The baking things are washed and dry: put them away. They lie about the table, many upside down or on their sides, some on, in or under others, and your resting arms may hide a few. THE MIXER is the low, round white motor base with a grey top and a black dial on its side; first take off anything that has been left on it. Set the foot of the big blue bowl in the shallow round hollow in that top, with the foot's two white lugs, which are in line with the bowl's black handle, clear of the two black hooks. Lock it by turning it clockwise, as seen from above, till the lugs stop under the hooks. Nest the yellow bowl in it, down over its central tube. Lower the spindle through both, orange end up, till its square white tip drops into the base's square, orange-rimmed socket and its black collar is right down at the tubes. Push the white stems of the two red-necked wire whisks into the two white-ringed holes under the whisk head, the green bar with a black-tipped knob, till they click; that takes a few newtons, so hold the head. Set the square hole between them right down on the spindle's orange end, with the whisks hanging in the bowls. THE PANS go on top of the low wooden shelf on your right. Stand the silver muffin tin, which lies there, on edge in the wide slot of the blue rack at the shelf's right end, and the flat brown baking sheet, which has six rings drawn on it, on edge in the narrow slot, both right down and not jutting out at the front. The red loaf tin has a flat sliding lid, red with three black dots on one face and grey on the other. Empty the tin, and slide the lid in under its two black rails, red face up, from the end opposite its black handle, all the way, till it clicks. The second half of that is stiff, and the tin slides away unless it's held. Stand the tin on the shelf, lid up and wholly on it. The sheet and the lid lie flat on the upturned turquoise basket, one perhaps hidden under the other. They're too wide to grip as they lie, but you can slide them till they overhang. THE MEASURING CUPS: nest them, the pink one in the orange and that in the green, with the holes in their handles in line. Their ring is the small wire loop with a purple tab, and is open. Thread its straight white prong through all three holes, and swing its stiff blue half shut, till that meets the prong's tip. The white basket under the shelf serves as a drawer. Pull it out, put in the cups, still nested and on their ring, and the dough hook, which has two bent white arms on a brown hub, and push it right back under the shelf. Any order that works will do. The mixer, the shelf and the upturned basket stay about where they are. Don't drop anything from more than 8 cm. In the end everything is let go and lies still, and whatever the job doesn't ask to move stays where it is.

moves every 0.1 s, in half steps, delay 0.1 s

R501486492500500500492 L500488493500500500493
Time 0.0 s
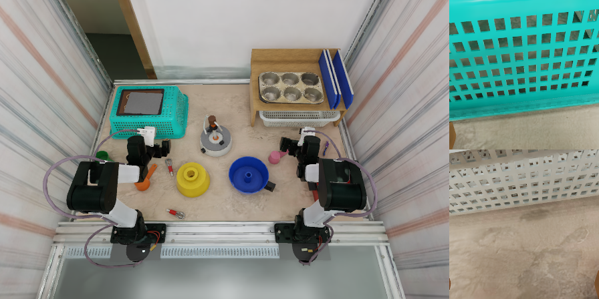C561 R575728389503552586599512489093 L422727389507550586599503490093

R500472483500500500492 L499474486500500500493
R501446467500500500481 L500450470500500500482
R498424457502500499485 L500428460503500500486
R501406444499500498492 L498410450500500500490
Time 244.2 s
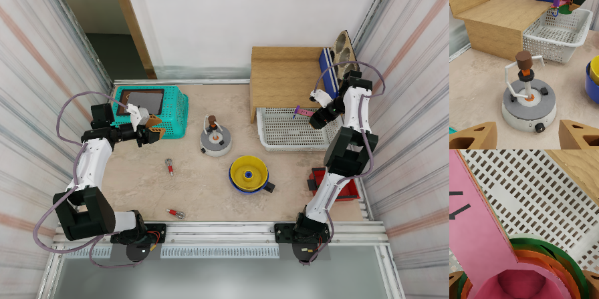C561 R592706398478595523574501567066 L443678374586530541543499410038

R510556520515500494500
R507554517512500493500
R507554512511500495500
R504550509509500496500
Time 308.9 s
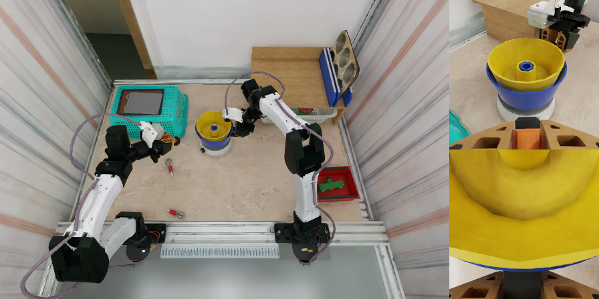C561 R510714390458591501508503600018 L452684365574533559562500422014

R502492499
R502492499
R502492499
R502492499
R503492500
R503492500
R502492499
R502494499
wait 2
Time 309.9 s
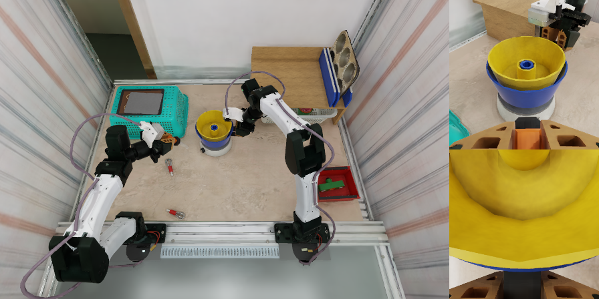C561 R510713390458591502508502600018 L452684365574533559562500422014

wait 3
R502506499
R502508499
R502512499
R502512499
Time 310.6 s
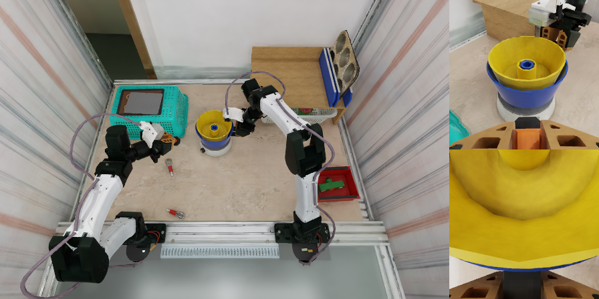C561 R510713390458591501508502600018 L452684365574533559562500422014

R501512502
R501510502
R501508502
R501506502
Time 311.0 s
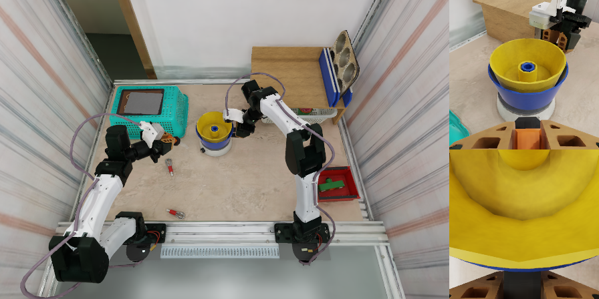C561 R510714389458591501508502600018 L452684365574533559562500422014

R501506502
R501506502
R501506502502500499514
R501506502
R501506502
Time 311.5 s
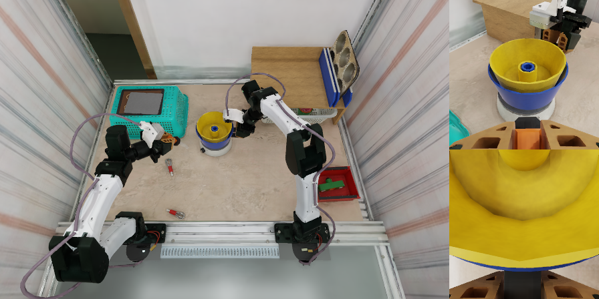C561 R510714390457590502507501600024 L452684365574533559562500422014

R506518498495500494490
R509526496494502492490
R511526495493502490494
R511526495493502490500
